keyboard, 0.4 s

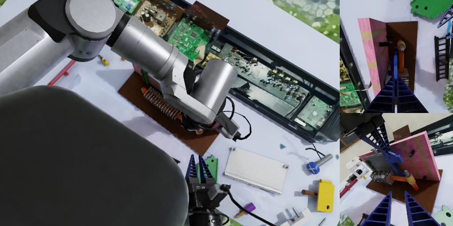R 81 871 22, -7 20 98, 88 47 -3, 25. L 78 835 143, 3 100 -3, -63 0 -78, 6. Camera 989, 0 98 18, 100 0 0

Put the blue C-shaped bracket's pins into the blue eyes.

L> f14 e2 x6
